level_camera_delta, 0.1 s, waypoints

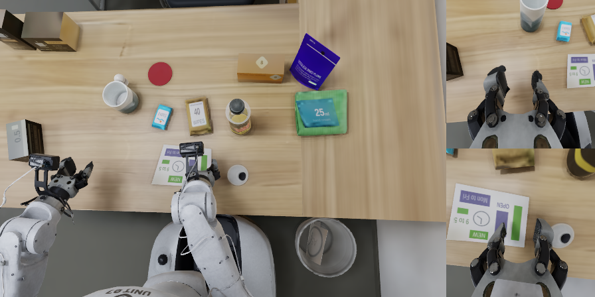R -153 899 74, -4 86 51, 100 0 8, 60. L -521 796 74, 8 65 75, 99 0 -10, 49. Camera 936, -10 98 15, 99 10 0

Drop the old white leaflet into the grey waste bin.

R495504502500500501501 L492500500501500500502
